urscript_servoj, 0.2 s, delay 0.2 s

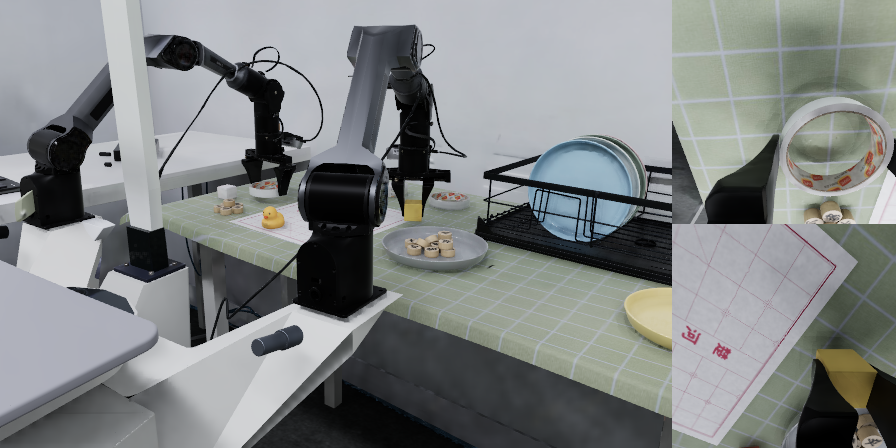R joints 19 137 -107 -1 63 -8, 453 -161 41, 1 0 -100, 43 -90 0, 31. L joints -6 138 -108 -1 63 -2, 474 228 29, -1 0 -100, -16 -99 0, 91. Camera -567 -676 372, 79 54 -30, 57 -82 0
servoj([0.3271, 2.3832, -1.8617, -0.0211, 1.1016, -0.1323]) # right
rq_move(175) # right
servoj([-0.1051, 2.4126, -1.8913, -0.0186, 1.1032, -0.0264]) # left
rq_move(24) # left

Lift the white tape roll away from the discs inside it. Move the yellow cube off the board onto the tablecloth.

servoj([0.2899, 2.4320, -1.9287, -0.0211, 1.1268, -0.0694]) # right
rq_move(193) # right
servoj([-0.1001, 2.4086, -1.8530, -0.0172, 1.0564, -0.0216]) # left
rq_move(52) # left
